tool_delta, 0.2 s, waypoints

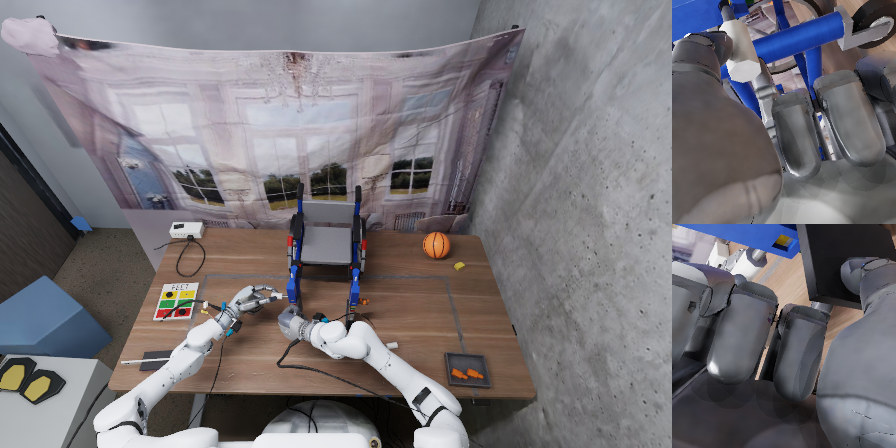R -99 1098 572, 6 48 88, 100 0 -7, 6, tips -49 -149 229, -47 -162 229, -25 -138 135, -4 -141 131, 14 -147 123. L -178 1070 628, 100 2 -3, 2 46 89, 16, tips -58 150 218, -59 178 220, -30 148 124, -9 149 120, 11 155 112. Camera 1244, 3 74 67, 100 -3 0

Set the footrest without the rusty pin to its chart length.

R500500500501500500494t500500500m500500500 L501498510502500500484t500500500i500500500
